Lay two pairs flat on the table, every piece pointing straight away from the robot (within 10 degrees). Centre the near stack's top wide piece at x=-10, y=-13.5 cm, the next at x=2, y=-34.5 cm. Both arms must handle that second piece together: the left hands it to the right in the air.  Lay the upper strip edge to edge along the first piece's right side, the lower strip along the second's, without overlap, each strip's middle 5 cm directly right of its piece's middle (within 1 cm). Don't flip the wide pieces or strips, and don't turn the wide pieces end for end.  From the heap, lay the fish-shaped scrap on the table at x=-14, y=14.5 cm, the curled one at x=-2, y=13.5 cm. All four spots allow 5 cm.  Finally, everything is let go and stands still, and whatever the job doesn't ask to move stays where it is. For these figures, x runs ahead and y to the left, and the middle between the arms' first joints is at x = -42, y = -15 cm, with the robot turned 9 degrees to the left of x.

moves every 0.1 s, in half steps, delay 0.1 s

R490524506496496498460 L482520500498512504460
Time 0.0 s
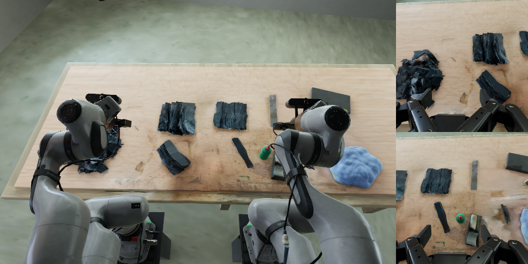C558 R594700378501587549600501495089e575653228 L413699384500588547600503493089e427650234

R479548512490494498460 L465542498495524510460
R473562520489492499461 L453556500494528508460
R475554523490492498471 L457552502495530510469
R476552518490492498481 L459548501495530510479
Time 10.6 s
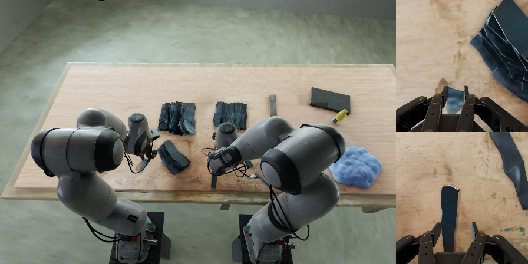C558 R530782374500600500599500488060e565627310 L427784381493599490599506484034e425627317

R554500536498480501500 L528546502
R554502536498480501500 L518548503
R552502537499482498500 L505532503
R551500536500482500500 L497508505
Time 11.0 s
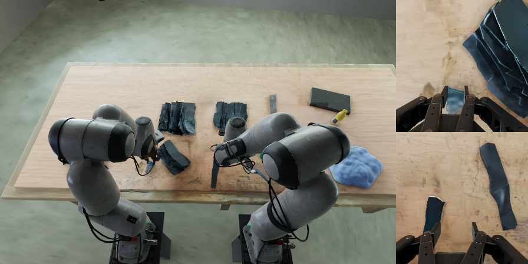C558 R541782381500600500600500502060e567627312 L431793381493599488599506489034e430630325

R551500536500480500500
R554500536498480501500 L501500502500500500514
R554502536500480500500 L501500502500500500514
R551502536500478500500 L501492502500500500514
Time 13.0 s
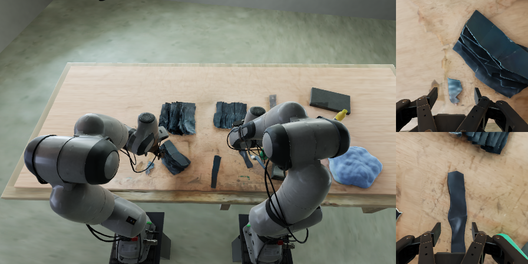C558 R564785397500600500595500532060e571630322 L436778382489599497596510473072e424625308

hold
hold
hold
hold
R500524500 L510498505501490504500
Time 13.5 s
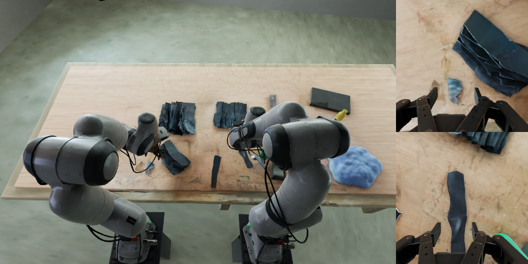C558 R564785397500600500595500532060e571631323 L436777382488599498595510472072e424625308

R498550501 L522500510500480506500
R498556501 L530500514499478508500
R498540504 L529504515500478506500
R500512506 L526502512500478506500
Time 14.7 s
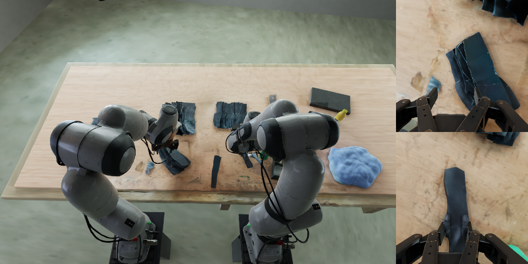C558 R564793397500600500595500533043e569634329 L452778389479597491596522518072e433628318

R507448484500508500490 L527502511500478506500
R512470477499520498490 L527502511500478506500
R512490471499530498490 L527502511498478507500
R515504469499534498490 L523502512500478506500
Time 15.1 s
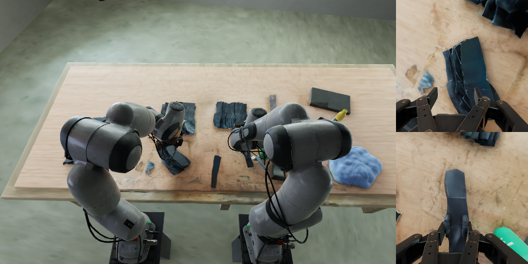C558 R566785394500600499598500522043e571630321 L457778391477597488590526534072e437630322

R515500469502534499490 L522502510500478506500
R516498466502534499490 L521500509500478506500
R514500467502534499490 L519502507498478507500
R514502473500534500490 L521504509500480506500
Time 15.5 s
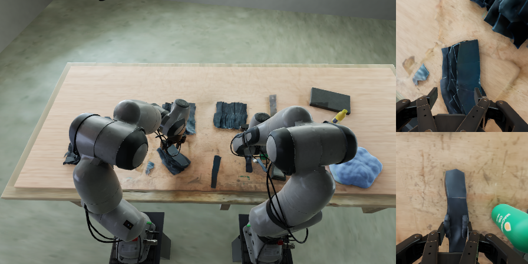C558 R569785387500600499600500495043e572628317 L461778393475596484582529548072e440632325

R510502478500532500490 L518504509500480506500
R505500488500520500490 L510502505500488503500
R501506492502508499490 L505504503
R502510493 L507506502
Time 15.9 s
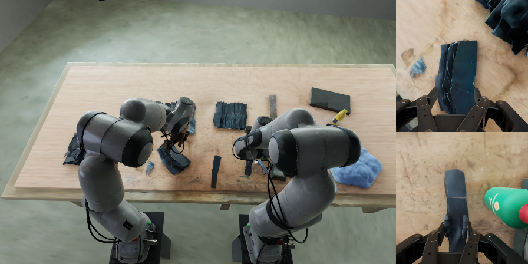C558 R571786384500600499597500477043e573628316 L464779394474595482576532557072e443634328

R505514490 L508510504
R505514493500504500490 L510510505
R505512493 L510510505
R505512493 L508508504
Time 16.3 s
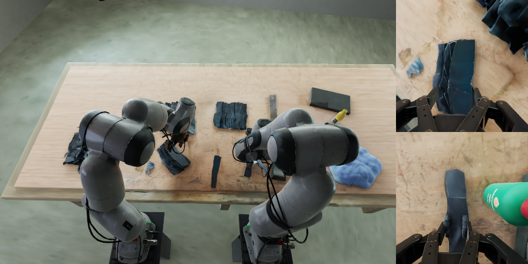C558 R571788382500600499597500475043e573628317 L465780395474595482576532557072e444634329

R503508495 L507506502
L504504502
hold
hold
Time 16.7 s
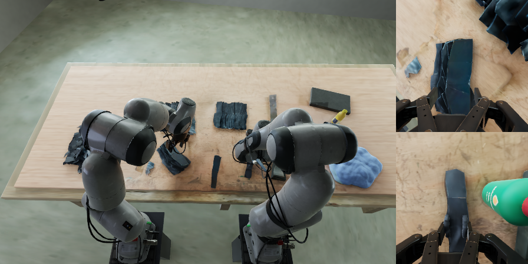C558 R572790381500600499597500475043e573629319 L466781395474595482576532557072e445635330

hold
R498512501500502500490 L493526495
R498526501 L487552490
R498524501 L485554489
R500512503 L490536495
R501498502501500502514 L497508500
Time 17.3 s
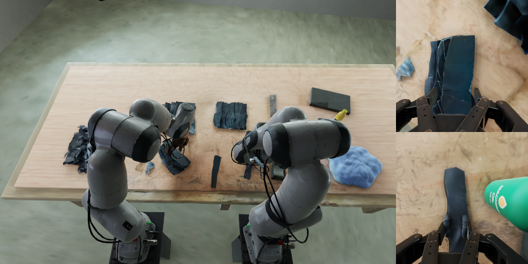C558 R572793381500600499596499474043e571630323 L464790393474595481576532557072e447638334

R502498499501500502511 L497504500
R500498497500500500511 L499504498499502498460
R499498498500500500505 L499502498499502498460
R499484498 L499500498500500500460
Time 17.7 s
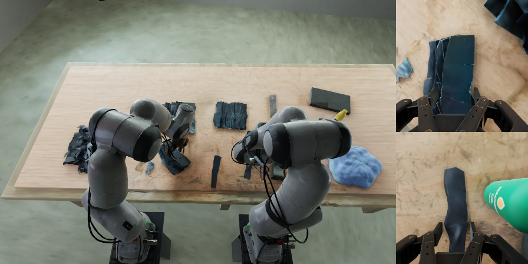C558 R572793381500600500596500474054e572630322 L464791393474595481576532556064e448638334

R502470499 L497500500500500500460
R495458497502496499516 L498486501500500500460
R489456493502494499516 L501472502500500500460
R488460492503494497514 L513452497498500501460
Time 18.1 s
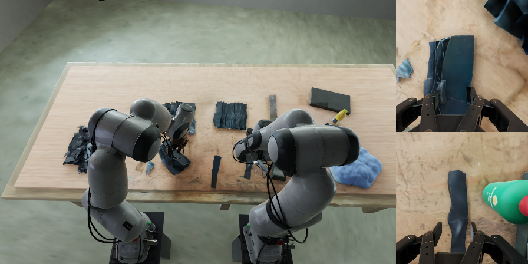C558 R571787382500600501597500475061e573628315 L464790394475595481576531557058e447638333

R489458493504492499500 L526442491
R491458492504492499500 L540460482500510497490
R489458491502494499500 L546478477502522490490
R489458493502494499500 L548498467502528487490
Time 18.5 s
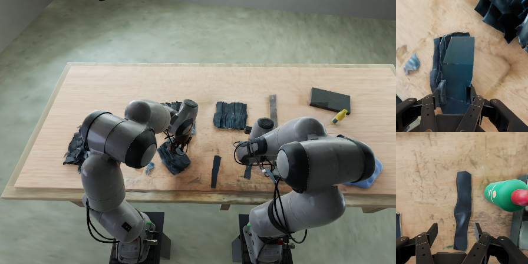C558 R569778380500600504598500481070e576625303 L470781392475595483580530552058e445634327

R488458495502492499500 L553502466504528486490
R493476495 L555502466502528487490
R497494497 L555502466502528487490
R500506500 L554502468502528487490
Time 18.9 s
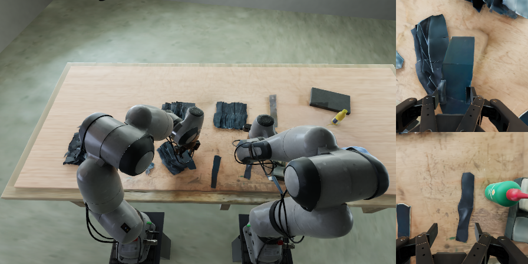C558 R567771379501600504599500485070e578624294 L482781385481598490592521534058e445632323

L555502466504528486490
L555502466502528487490
L555502466502530487490
L555502469502530487490
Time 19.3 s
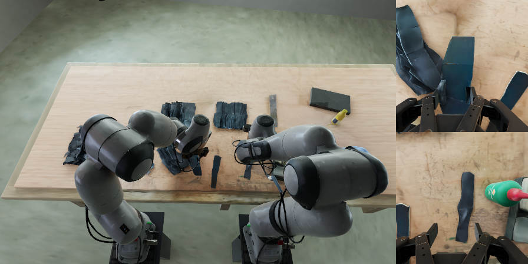C558 R567772379501600504599500485070e578624295 L494782379488599495598512513058e446631320

L552502469502526487490
L530502480501516492490
L524502485502516493490
L524504485502522490490
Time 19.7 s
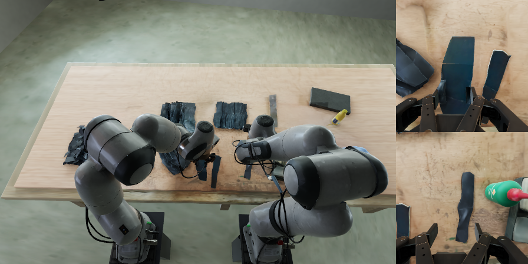C558 R567772379501600504599500485070e578624295 L503783373495600498600505496058e448631319

L529506481502520490490e497500505
L515512487500508494490
L506516500
L507518499
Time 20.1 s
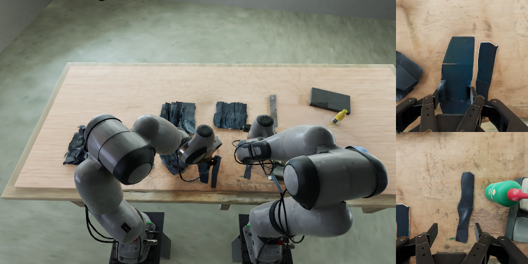C558 R567772379501600504599500485070e578624295 L507784371500600500599500486058e447631319

L510516497
L507512499
L504514499
L506514498
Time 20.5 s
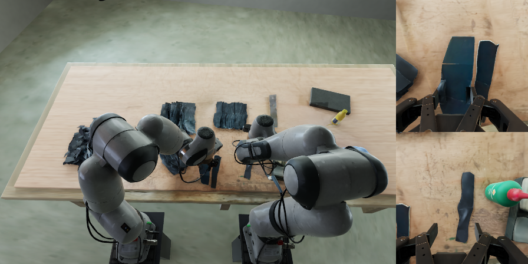C558 R567772379501600504599500485070e578624295 L508787370500600500599500486058e450633322

L504510499
L503502503
hold
hold
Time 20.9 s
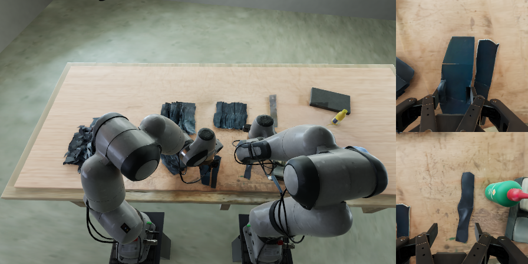C558 R567772380501600504599500485070e578624295 L509789370500600500599500486058e451634323

hold
hold
L504516499500502503490
L507530499501504502490
L507526499500502500514
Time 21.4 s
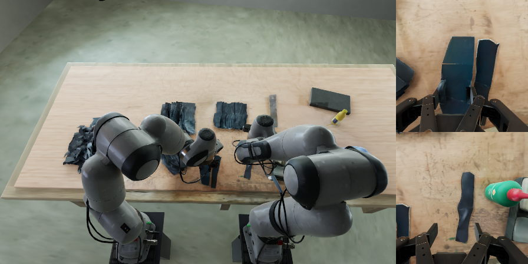C558 R567772380501600504599500485070e578624295 L509790370499600500599501485058e451634323

L503508500500500497508
L498494501500500500508
L499494498
L500484497
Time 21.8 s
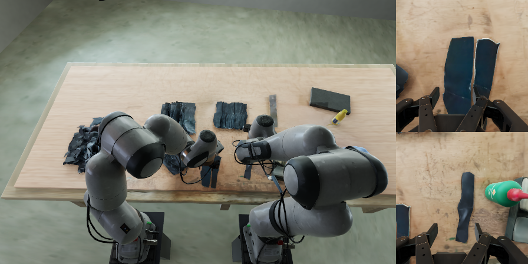C558 R567772380501600504599500485070e578624295 L510793370500600500599500484066e453636324

L500470500
L497448500
L494440500
L476452512498492504494
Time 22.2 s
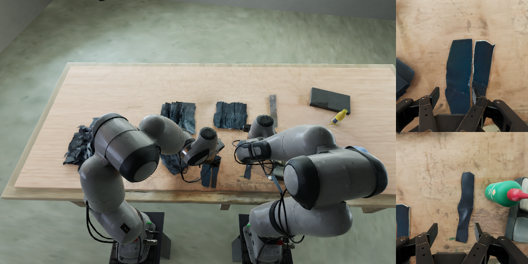C558 R567772380501600504599500485070e578624295 L510785370499600500599501484066e450633321

L458470525495484510494
L446492535493482511495
L448496538493482511500
L450502534496482511500
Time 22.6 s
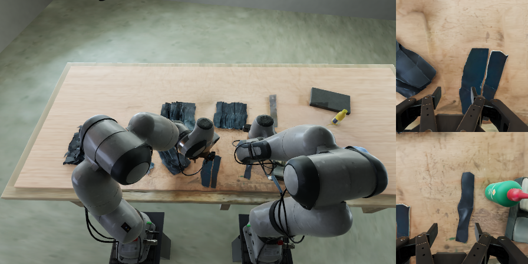C558 R567772380501600504599500485070e578624295 L501780376494600497600506495060e445631319

L450502537496482511500
L451500538496482511500
L448500538495482512500
L450500537495484512500
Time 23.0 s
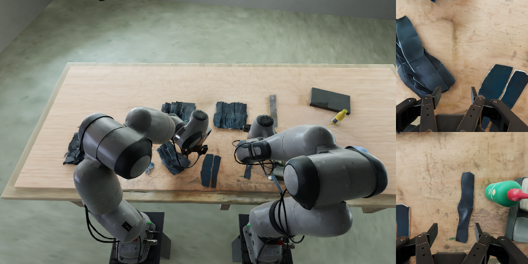C558 R567772380501600504599500485070e578624295 L490780383487599492599514509060e444632322

L450502537495484512500
L451500538496482511500
L448500538496482511500
L450500537495482512500
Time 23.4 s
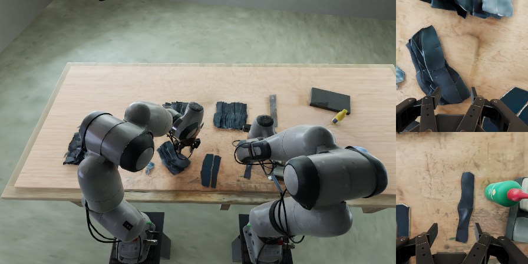C558 R567772380501600504599500485070e578624295 L479780391480597487595523522060e445634327

L452500536493482511500
L472500523497490505500
L479500518497490505500
L476502515496488508500
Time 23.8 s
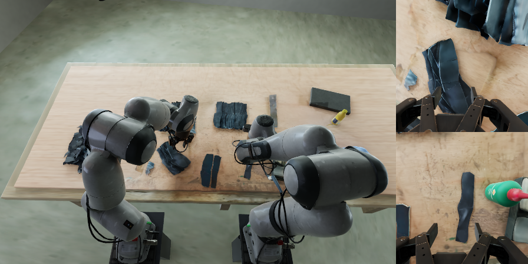C558 R567772380501600504599500485070e578624295 L470780397476595481590529531060e445636331

L471502522496488508500
L480502517498492507500
L486504509498494504500
L489506509
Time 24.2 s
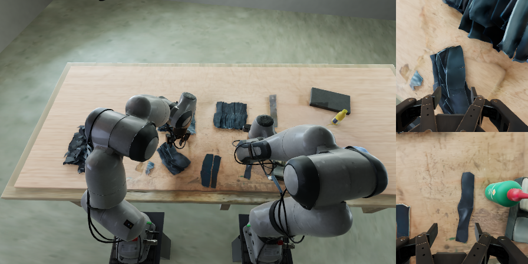C558 R567772380501600504599500485070e578624295 L466780400473594478586534537060e445638334

L488510510
L491510508498498501500
L492508509
L492510509
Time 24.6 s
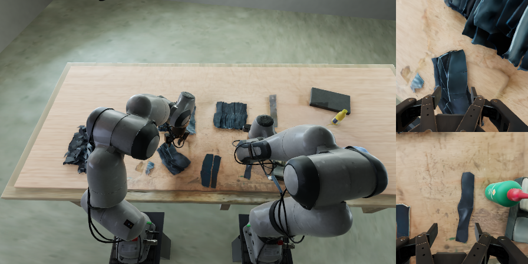C558 R567772380501600504599500485070e578624295 L463781402472593477585535538060e446638335

L492508506500498500500
L495504504
hold
hold
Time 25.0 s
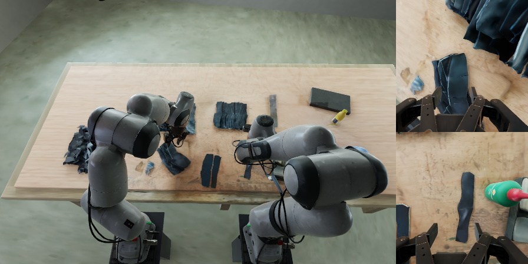C558 R567772380501600504599500485070e578624295 L462782403472593476585536540060e446640337

hold
L495524494
L488548489500498500500
L485552489
L489536493
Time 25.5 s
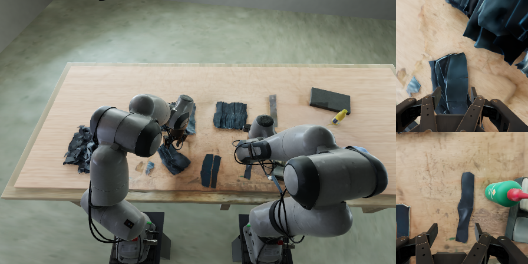C558 R567772380501600504599500485070e578624295 L461789401472593476584536540060e447641339

L495510497
L497504497
L499502498500500500460
L500502500500500500460
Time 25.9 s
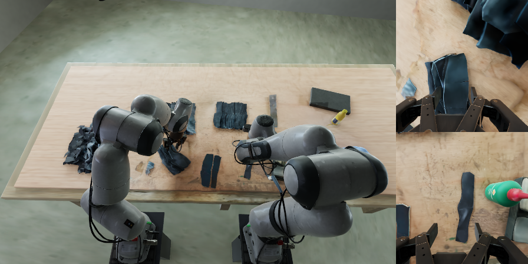C558 R567772380501600504599500485070e578624295 L460792401472593476584536540058e448642340

L500502500500500500460
L498502501500500500460
L501484502500500500460
L504468505500500500460
